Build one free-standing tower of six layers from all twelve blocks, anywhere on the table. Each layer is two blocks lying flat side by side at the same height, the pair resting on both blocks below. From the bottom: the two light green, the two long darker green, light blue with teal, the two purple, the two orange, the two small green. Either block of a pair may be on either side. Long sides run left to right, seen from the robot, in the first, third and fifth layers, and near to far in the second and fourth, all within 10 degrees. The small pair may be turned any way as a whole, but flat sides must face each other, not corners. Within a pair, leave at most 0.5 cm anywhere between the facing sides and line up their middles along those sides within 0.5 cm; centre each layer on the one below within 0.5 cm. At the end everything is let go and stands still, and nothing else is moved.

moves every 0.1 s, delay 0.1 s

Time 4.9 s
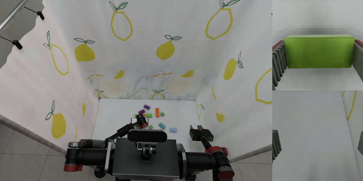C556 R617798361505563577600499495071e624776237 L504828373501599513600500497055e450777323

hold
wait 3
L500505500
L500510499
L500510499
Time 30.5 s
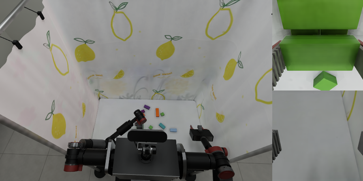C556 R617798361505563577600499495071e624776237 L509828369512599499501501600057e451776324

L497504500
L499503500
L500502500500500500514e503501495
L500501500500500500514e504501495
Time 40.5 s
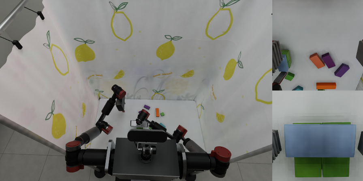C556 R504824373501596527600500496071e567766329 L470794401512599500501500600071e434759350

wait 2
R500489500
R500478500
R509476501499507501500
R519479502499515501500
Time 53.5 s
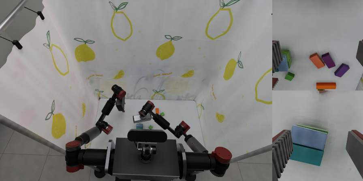C556 R507808376496598521598500519048e570762335 L470794401512599500501500600071e434759350

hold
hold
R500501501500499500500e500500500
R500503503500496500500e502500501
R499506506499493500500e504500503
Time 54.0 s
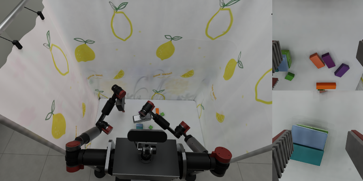C556 R507808376495598521598500522048e570762336 L470794401512599500501500600071e434759350

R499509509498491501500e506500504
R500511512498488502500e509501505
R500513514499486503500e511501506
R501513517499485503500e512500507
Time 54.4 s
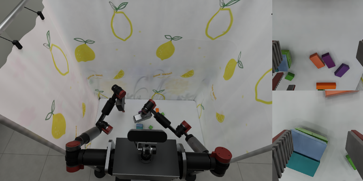C556 R506813381489598517592504539048e573762337 L470794401512599500501500600071e434759350

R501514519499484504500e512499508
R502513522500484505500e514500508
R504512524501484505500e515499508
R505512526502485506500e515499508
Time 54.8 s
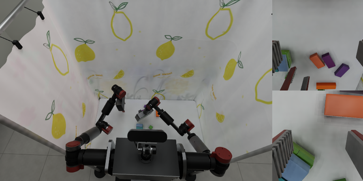C556 R507819390478597513578509562048e579762340 L470794401512599500501500600071e434759350

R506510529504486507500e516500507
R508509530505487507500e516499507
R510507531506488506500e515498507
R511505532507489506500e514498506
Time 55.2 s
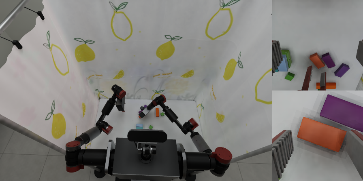C556 R511823403466593514562511578048e586762343 L470794401512599500501500600071e434759350

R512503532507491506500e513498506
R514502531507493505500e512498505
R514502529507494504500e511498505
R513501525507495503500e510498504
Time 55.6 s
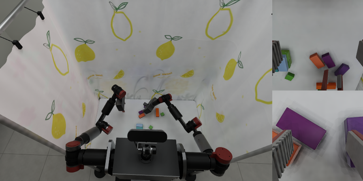C556 R517824416457588520551506586048e591761345 L470794401512599500501500600071e434759350

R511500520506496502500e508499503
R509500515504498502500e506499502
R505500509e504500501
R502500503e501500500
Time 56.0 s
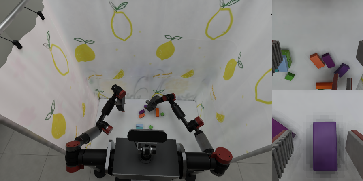C556 R521824422454586524548501588048e594760346 L470794401512599500501500600071e434759350

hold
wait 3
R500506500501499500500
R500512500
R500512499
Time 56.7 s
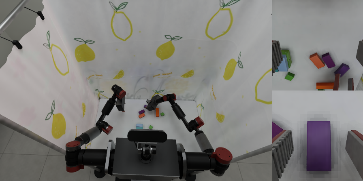C556 R521826423454586524547500588048e594761346 L470794401512599500501500600071e434759350

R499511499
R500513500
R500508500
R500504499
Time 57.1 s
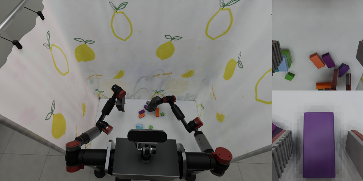C556 R522831423455586524547500588048e593761345 L470794401512599500501500600071e434759350

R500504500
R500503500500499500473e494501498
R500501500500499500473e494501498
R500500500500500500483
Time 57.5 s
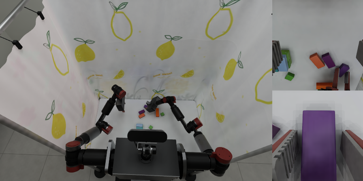C556 R521832423454585524547500589028e592762344 L470794401512599500501500600071e434759350

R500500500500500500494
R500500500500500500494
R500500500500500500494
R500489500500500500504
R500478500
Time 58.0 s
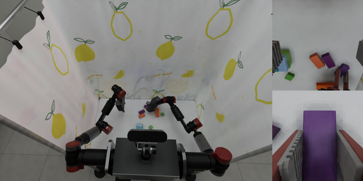C556 R521831422454586523546500589028e591761345 L470794401512599500501500600071e434759350

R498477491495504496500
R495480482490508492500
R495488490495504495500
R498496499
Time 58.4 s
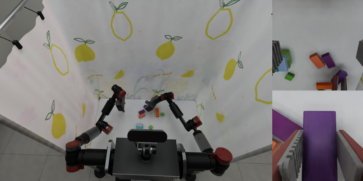C556 R518821418461590519552505585028e590758346 L470794401512599500501500600071e434759350

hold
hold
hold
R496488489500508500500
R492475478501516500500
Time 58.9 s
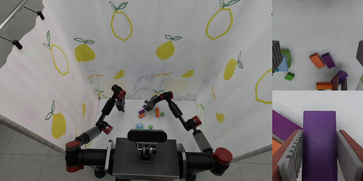C556 R519819417463590521558505581028e590759346 L470794401512599500501500600071e434759350

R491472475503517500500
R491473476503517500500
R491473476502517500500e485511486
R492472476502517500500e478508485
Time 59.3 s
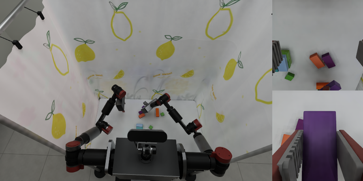C556 R514807406470589534578502563027e589764341 L470794401512599500501500600071e434759350

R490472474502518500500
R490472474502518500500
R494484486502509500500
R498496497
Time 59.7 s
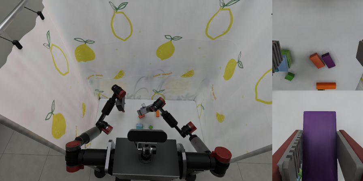C556 R510796396478588542590502544027e581766338 L470794401512599500501500600071e434759350

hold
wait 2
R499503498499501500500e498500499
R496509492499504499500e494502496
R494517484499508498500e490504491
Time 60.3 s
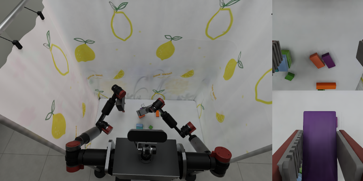C556 R510798396480588542591501541028e579766336 L470794401512599500501500600071e434759350

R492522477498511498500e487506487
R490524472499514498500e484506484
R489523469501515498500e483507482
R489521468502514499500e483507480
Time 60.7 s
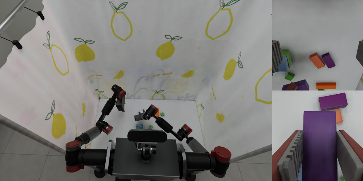C556 R506809384492589544598499521027e573769330 L470794401512599500501500600071e434759350

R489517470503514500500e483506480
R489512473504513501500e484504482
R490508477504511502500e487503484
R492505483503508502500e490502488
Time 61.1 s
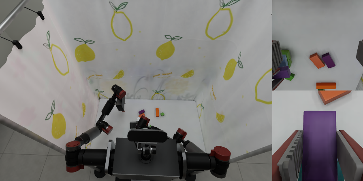C556 R501814373500587550600500500027e567771323 L470794401512599500501500600071e434759350

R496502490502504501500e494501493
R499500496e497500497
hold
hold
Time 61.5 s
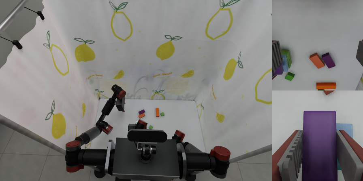C556 R500815370502586551600500497027e565771321 L470794401512599500501500600071e434759350

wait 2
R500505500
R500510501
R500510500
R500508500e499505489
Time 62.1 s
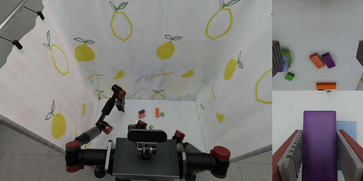C556 R499818370501586551600500497027e565772319 L470794401512599500501500600071e434759350

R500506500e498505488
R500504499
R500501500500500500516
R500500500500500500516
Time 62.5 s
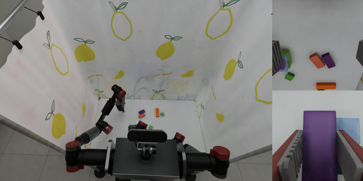C556 R500820370502586551600500496034e565773317 L470794401512599500501500600071e434759350

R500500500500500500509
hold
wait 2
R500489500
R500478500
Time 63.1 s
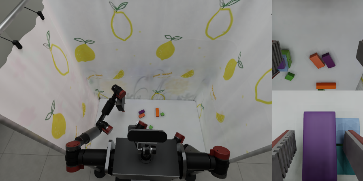C556 R500818370502586551600500496043e565773318 L470794401512599500501500600071e434759350

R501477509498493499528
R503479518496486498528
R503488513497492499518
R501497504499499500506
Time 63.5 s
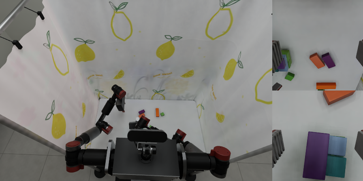C556 R501810375497588548600498509071e566770323 L470794401512599500501500600071e434759350

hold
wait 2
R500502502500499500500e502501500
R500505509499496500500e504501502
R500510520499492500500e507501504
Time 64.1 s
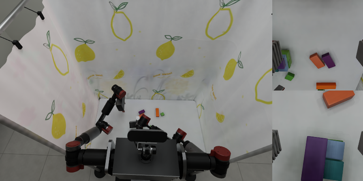C556 R501811376496588547599498512071e567770324 L470794401512599500501500600071e434759350

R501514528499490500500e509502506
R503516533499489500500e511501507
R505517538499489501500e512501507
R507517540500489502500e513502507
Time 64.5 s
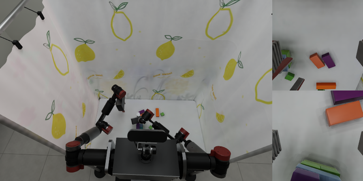C556 R502818390487589544596499529071e572771326 L470794401512599500501500600071e434759350

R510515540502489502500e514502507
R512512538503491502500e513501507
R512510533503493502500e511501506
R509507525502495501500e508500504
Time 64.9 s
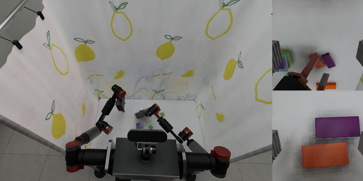C556 R507823406478587545590500544071e577771329 L470794401512599500501500600071e434759350

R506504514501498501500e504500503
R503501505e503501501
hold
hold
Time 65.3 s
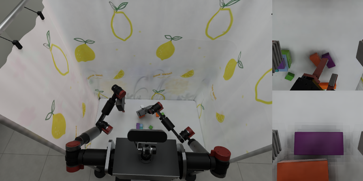C556 R509824410477586545589500545071e578771330 L470794401512599500501500600071e434759350

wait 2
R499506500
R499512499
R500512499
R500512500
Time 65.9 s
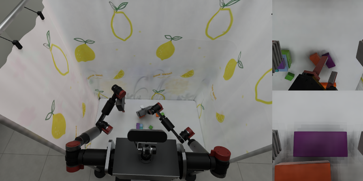C556 R508827410476586546589501545071e578772329 L470794401512599500501500600071e434759350

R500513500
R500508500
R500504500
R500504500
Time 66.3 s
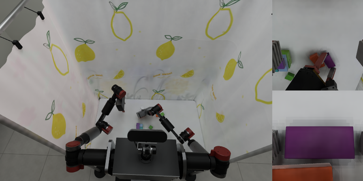C556 R509831410477586546589501545071e578773328 L470794401512599500501500600071e434759350

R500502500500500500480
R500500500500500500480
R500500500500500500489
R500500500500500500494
